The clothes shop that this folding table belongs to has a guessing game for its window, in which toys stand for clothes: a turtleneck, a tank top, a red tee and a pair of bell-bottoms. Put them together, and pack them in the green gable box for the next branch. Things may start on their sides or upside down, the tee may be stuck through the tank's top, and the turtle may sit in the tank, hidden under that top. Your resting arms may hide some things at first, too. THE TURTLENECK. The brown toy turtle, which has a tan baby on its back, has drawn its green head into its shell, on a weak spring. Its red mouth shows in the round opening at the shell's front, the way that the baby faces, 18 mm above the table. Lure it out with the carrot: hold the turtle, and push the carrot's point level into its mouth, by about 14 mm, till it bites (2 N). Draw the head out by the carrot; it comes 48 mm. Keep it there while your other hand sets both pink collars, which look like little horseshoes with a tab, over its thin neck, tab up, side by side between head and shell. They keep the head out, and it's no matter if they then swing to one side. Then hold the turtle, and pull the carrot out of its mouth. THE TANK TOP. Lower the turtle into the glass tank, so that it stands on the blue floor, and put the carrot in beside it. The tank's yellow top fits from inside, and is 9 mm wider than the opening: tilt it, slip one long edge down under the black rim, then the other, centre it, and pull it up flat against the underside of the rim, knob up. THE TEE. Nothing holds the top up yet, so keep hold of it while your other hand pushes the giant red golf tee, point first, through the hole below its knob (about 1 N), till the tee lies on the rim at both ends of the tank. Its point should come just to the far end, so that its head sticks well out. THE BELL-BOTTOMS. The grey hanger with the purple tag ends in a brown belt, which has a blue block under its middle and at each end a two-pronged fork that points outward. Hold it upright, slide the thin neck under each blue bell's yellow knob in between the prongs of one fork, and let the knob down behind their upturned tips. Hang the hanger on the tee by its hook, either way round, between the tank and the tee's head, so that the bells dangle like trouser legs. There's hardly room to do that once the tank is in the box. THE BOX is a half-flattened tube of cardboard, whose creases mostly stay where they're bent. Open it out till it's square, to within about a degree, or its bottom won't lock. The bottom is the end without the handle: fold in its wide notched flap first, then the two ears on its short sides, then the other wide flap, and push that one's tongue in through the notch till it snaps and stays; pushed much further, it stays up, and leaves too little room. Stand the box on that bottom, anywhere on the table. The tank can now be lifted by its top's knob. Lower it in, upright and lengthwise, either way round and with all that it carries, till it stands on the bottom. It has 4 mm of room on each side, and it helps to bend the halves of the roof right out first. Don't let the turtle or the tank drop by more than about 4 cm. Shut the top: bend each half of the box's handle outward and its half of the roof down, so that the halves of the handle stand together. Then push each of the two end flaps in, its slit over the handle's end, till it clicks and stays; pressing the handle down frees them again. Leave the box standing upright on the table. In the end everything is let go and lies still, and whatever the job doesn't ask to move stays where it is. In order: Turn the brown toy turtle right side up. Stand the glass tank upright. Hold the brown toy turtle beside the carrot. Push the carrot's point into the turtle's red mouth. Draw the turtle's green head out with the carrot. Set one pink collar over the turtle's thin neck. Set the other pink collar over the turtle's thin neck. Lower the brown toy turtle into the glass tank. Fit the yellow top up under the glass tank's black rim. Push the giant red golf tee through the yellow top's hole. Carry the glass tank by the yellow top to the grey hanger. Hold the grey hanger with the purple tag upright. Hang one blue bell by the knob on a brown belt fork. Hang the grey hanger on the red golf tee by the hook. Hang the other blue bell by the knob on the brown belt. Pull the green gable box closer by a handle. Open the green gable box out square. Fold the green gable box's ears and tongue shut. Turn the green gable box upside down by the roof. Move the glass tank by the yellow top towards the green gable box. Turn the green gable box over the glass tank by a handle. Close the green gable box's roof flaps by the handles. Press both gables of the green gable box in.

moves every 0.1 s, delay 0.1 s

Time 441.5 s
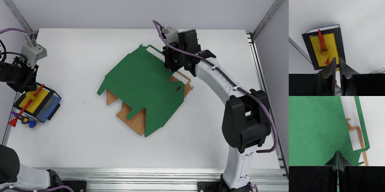C565 R520685374454570555581508558000 L403665337525589537580503440000

R513495471500521503500 L525517528502504503500
R511494477500518502500 L521516523501504503500
R511495477501518503500 L520516525502503503500
R512497476502519504500 L520514527503503503500
R514502469501521504500 L525514532504504504500
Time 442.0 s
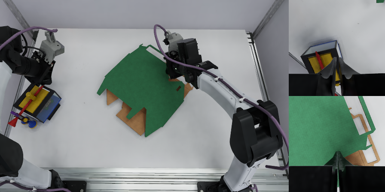C565 R522686364462570560589511543000 L412669346527589537575505434000

R512499475502518503500 L521511527503503503500
R511498478503518504500 L521510529504502503500
R512500478504519505500 L519507532506501503500
R515506471504521506500 L524509536507502503500
R513504477503518504500 L521508530506502503500
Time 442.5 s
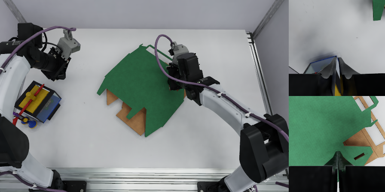C565 R524688352469570565595515528000 L423675355530588536569506428000

R512503479505518505500 L522510530506502502500
R513503481506519506500 L521510531506501501500
R515509473506520507500 L525511536507501501500
R514507478505518506500 L522509531507500501500
R513504481507518507500 L523511530507500501500
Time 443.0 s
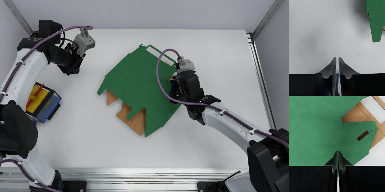C565 R526693341476567570597521513000 L435681364533587537564508424000

R513504482508519507500 L523511531507499501500
R515509475508521508500 L527512536508500500500
R515507480506518506500 L522511531507499501500
R516507480507519507500 L523512529506500500500
R517507480508521508500 L524511531507499500500
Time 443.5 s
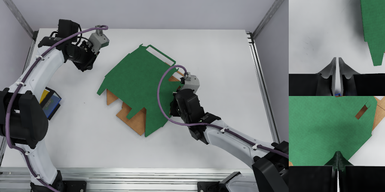C565 R527696333481563575596527502000 L444687372535586538562509422000

R518511473508522508500 L528511536508500500500
R518514468507524509500 L527517529507499500500
R519512472508524509500 L522518519506499501500
R520510476508524509500 L514516512505498501500
R518512486507521507500 L508514508505497501500
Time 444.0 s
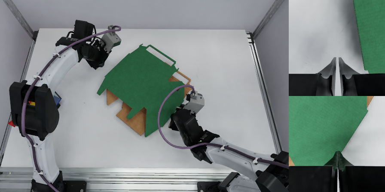C565 R528702321488558580593536488000 L454692379538583541560512421000

R516513495506518505500 L504519503503497501500
R514514500506515503500 L503522499501497502500
R515516500504512501500 L502518499501497502500
R514516499503510499500 L501511502502497502500
R513512501503509499500 L500509502502497502500
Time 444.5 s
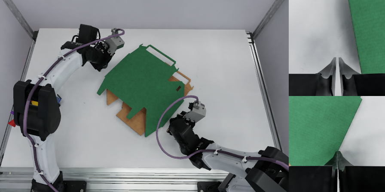C565 R527706320493555583588542480000 L457696379538582543560513421000

R512512501503508498500 L498508502502497502500
R513512501502507498500 L497508501501497502500
R512511501502507498500 L497508500501498502500
R513509501502506498500 L497507501501498502500
R514507500502506498500 L497507501501498502500
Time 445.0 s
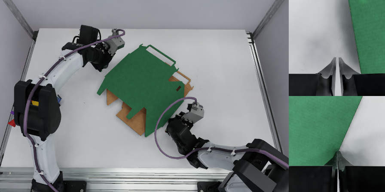C565 R526709321494555583588542479000 L457697380538582543561513422000

R514505500503506498500 L497507500501498502500
R515504499502506497500 L497507500501498502500
R516505498501506497500 L497507500501498502500
R517506497501506496500 L497507500500498502500
R517506497501506496500 L497506500501498502500
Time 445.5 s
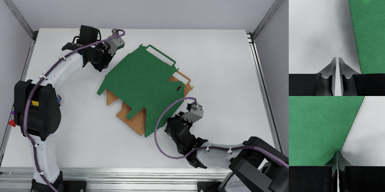C565 R525708321493554584587544479000 L456697380538582543561513422000

R517506497501506496500 L498505500500498502500
R517506497501506496500 L498505500
R517506497501506496500 L498504500
R516506497501506497500 L498504500
R512505497500504497500 L499504500
